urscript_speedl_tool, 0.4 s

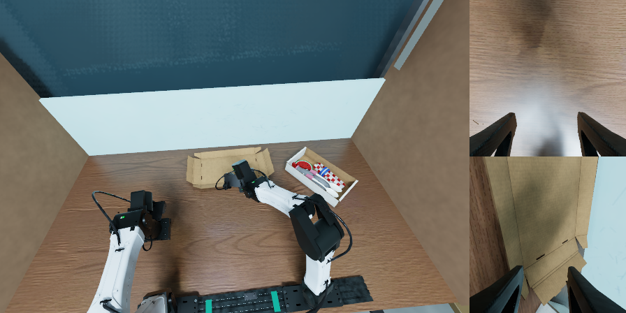R 31 752 516, -6 68 73, -2 -73 68, 36. L -285 725 251, -2 97 24, 99 -1 10, 52. Camera 872, -2 76 65, 100 2 0

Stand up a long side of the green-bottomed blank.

speedl(in_tool([0.035, -0.021, 0.026, 0.00, 0.02, -0.01]), a=5) # right
rq_move(155) # right
speedl(in_tool([0.000, 0.000, 0.000, 0.00, 0.00, 0.00]), a=5) # left
rq_move(112) # left
